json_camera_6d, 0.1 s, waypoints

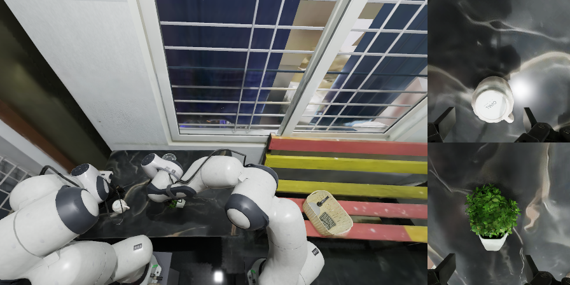R -214 313 994, 21 67 71, 30 -74 61, 88. L -563 340 983, -2 64 77, 71 -53 46, 88. Camera 1081, 3 -64 -77
{"right": {"position": [-0.214, 0.313, 0.994], "rotation": [-0.930, -0.091, 0.356, 0.304, -0.735, 0.606], "gripper": 0.088}, "left": {"position": [-0.563, 0.340, 0.983], "rotation": [-0.701, -0.555, 0.448, 0.713, -0.531, 0.458], "gripper": 0.088}}

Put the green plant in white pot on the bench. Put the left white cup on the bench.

{"right": {"position": [-0.219, 0.340, 1.030], "rotation": [-0.898, -0.014, 0.440, 0.312, -0.726, 0.613], "gripper": 0.088}, "left": {"position": [-0.560, 0.362, 1.009], "rotation": [-0.696, -0.567, 0.441, 0.717, -0.526, 0.457], "gripper": 0.088}}
